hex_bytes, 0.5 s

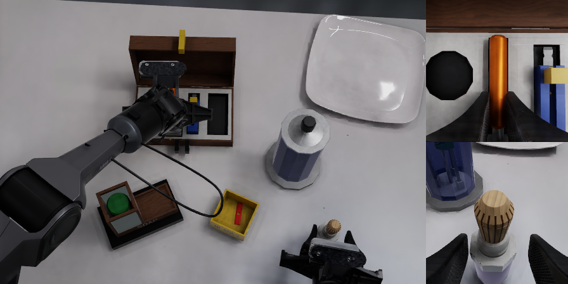R 205 915 205, 18 49 85, 98 -2 -20, 52. L -83 943 454, 0 91 41, 100 1 -2, 14. Camera 985, 0 92 39, 100 0 0

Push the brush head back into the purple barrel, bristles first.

7F7807816800800800854800800800800800800FFF
